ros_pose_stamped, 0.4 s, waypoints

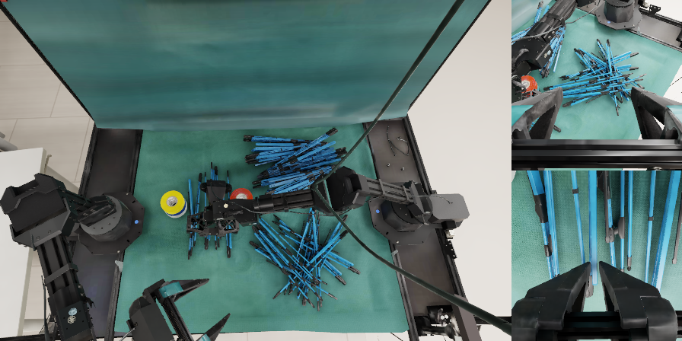R -45 153 42, 0 24 -97, 0 -97 -24, 4. L -258 96 365, 49 -76 -43, -84 -54 1, 70. Camera -287 19 980, 43 -2 -90, -4 -100 0
right_pose: {position: {x: -0.0450, y: 0.1534, z: 0.0420}, orientation: {x: -0.993, y: 0.001, z: -0.002, w: 0.122}}
right_gripper: {position: 0.0043}
left_pose: {position: {x: -0.2584, y: 0.0960, z: 0.3650}, orientation: {x: 0.746, y: -0.401, z: 0.465, w: 0.258}}
left_gripper: {position: 0.0699}

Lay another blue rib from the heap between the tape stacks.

right_pose: {position: {x: -0.0424, y: 0.1593, z: 0.0350}, orientation: {x: -0.992, y: 0.010, z: -0.008, w: 0.126}}
right_gripper: {position: 0.0000}
left_pose: {position: {x: -0.2585, y: 0.0959, z: 0.3650}, orientation: {x: 0.746, y: -0.401, z: 0.465, w: 0.258}}
left_gripper: {position: 0.0702}
